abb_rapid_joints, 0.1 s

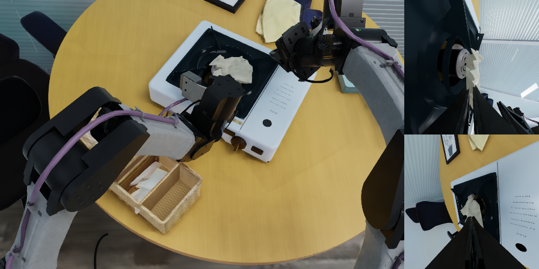R joints 10 121 105 -35 -24 54, 532 -110 183, 50 50 -71, -38 -61 -70, 0. L joints -38 124 69 34 -27 -102, 494 -20 115, 94 -15 -31, 31 -1 95, 5. Camera -17 6 749, 49 2 -87, 15 -99 6
T_ROB_R: MoveAbsJ [9.8,120.8,105.4,-35.5,-23.9,54.0], vmax, fine, tool0;
T_ROB_R: g_MoveTo 0.0;
T_ROB_L: MoveAbsJ [-38.0,123.8,69.3,34.0,-27.2,-102.1], vmax, fine, tool0;
T_ROB_L: g_MoveTo 5.0;

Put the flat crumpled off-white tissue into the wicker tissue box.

T_ROB_L: MoveAbsJ [-38.2,123.6,69.4,32.6,-27.8,-102.4], vmax, fine, tool0;
T_ROB_L: g_MoveTo 0.0;
